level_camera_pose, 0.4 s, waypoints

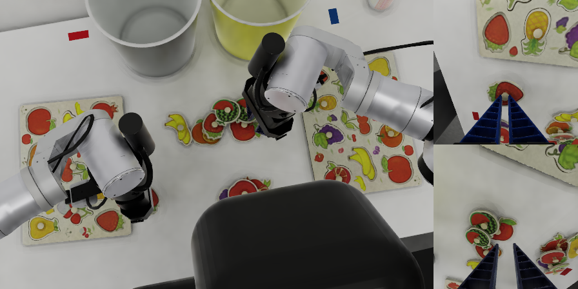R 77 1048 269, -12 99 -1, 50 5 -87, 25. L -137 1045 117, 5 99 -15, -18 15 97, 12. Camera 1112, 0 98 21, 100 0 0
R519762317488599499550505413025 L466761279505599485482515597012

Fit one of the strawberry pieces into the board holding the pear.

R504762318486599499538504407025 L456763275504599485453515587000
